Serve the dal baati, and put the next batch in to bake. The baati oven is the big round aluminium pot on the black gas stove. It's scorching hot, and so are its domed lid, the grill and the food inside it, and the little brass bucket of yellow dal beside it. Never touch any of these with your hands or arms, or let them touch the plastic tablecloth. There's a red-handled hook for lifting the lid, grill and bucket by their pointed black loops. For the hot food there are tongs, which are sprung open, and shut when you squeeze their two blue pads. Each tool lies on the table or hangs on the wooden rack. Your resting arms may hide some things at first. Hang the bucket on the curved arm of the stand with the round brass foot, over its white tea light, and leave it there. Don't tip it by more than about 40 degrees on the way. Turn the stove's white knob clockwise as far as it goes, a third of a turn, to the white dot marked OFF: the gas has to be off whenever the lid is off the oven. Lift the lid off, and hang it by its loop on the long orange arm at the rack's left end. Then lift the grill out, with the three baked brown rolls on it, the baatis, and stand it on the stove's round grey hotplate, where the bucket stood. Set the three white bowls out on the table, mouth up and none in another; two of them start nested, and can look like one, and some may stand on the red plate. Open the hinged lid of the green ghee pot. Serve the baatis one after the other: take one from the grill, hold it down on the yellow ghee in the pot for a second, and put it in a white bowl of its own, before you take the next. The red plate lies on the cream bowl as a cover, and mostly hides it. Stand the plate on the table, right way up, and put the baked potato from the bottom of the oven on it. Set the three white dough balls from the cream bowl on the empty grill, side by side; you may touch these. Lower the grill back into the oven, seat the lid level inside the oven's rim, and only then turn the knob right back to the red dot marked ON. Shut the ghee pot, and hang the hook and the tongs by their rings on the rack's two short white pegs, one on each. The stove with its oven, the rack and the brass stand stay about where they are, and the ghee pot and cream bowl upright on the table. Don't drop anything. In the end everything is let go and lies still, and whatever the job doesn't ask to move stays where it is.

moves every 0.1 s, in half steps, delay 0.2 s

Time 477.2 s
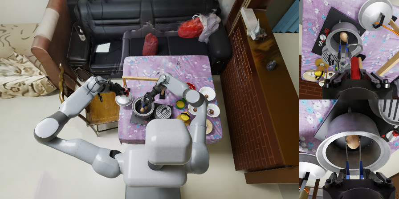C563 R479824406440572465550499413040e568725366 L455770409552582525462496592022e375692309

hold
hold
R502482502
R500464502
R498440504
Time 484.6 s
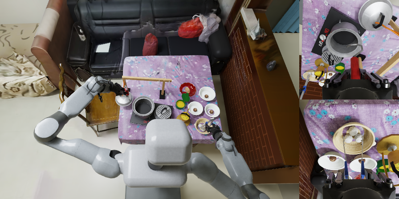C563 R613825367498571570400500498048e625738228 L455770409552582525462496592022e375692309

hold
R500514498
R502528496
R501542494
R502544498
R500538498
R500528500
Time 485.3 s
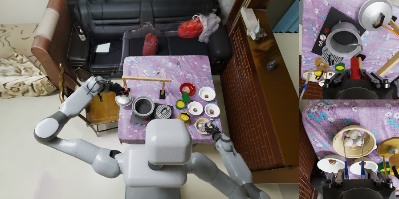C563 R613831367499571570400500498048e626739229 L455770409552582525462496592022e375692309

R498516500
R500506500
R500500500500500500481
R500500500500500500481
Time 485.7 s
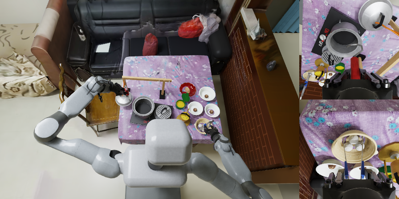C563 R613835367498572570400500498048e627739231 L455770409552582525462496592022e375692309

R500500500500500500487
R500500500500500500492
R500500500500500500492
R500500500500500500492
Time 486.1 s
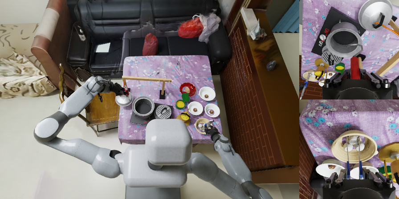C563 R613835367498572570400500498037e627739231 L455770409552582525462496592022e375692309

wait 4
R500482500
R500466500
R485440512502494500490
R472426519502488500490
R453414532502482500490
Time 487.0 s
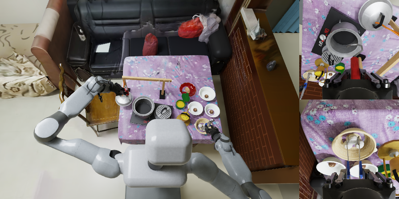C563 R611827367496572569400500495037e627739230 L455770409552582525462496592022e375692309

R444412539502476500490
R435410546504474500490e529468541
R435412546504474500490e535464552
R424422541500474498490
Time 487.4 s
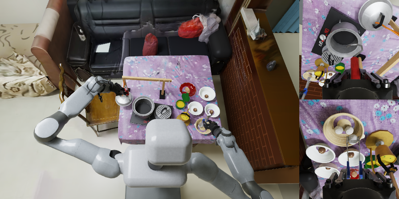C563 R602812374487571569402499482037e629737233 L455770409552582525462496592022e375692309

R423424544500476498490
R415426549504478500490e537484576
R412430551504480500490e537478586
R403452546500480498490
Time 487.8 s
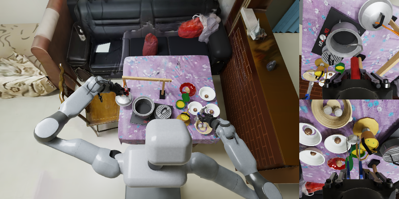C563 R587797382476572566406499467037e635734246 L455770409552582525462496592022e375692309

R397458549502482500490
R394470553502486500490
R392480555502488500490
R388492556500488500490
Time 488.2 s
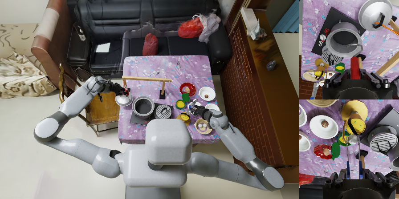C563 R569790391471572563409499458037e641731266 L455770409552582525462496592022e375692309

R392500555500490500490
R392508555500490500490
R392518553500492500490
R391524549500494500490
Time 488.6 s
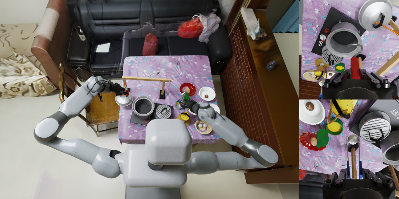C563 R549789403468572562411500454037e641730293 L455770409552582525462496592022e375692309

R389528546498492500490
R391540527498492500490
R397550511500492498490
R421570479498492498490
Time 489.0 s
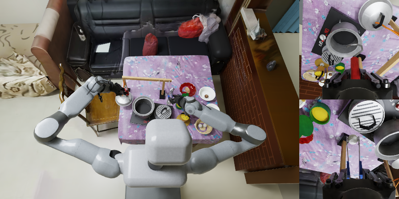C563 R530794413466571562412500452037e634730316 L455770409552582525462496592022e375692309

R447580464498492500490e476512537
R476576471e488510520
R492564485
R498546498
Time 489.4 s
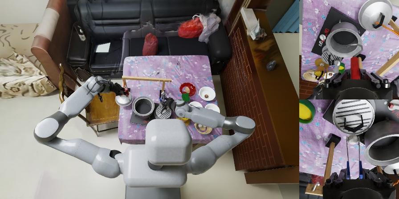C563 R519807409463571560415500448037e629733327 L455770409552582525462496592022e375692309

R500538496
R498520496498500500514
R498508498498500500509
R498502498500500500505
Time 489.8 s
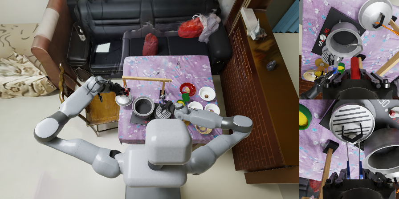C563 R519814409464572559415500448039e628735328 L455770409552582525462496592022e375692309

hold
hold
hold
hold
